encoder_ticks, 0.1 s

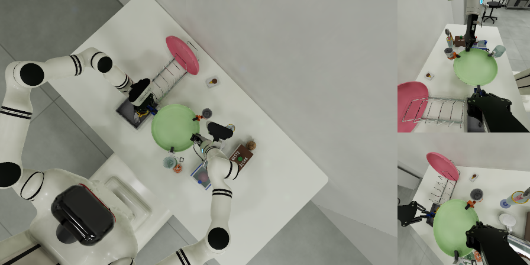R joints 68 86 27 51 116 -50 -177, 431 -64 122, 10 42 -90, 36 -86 -36, 4. L joints -70 -69 0 -60 21 -47 93, 383 149 145, 2 -48 -88, -100 -8 2, 11. Camera 368 -105 1354, 6 4 -100, 68 -73 1
2826,3024,2354,2628,3365,1478,30,4,1255,1267,2043,1366,2283,1517,3101,11

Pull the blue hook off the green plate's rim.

2826,3024,2354,2628,3365,1478,30,0,1265,1284,2038,1365,2283,1505,3111,0
